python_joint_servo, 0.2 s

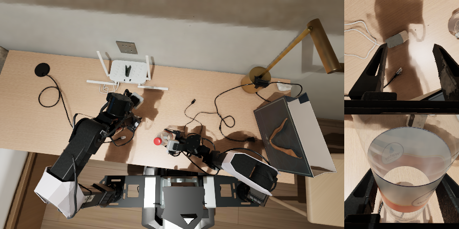R joints 56 116 -39 -56 9 -28, 252 72 86, 36 84 -40, 92 -26 28, 60. L joints -27 96 -97 57 4 11, 328 188 223, 40 -19 -90, -58 -81 -9, 54. Camera 185 39 865, 22 0 -98, 0 -100 0
right.servo_j([0.971, 2.023, -0.676, -0.978, 0.149, -0.493])
right.gripper.move(0.060)
left.servo_j([-0.463, 1.677, -1.697, 0.996, 0.073, 0.191])
left.gripper.move(0.054)

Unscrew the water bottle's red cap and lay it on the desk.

right.servo_j([0.970, 2.003, -0.682, -0.993, 0.153, -0.496])
right.gripper.move(0.020)
left.servo_j([-0.571, 1.641, -1.761, 1.114, 0.097, 0.169])
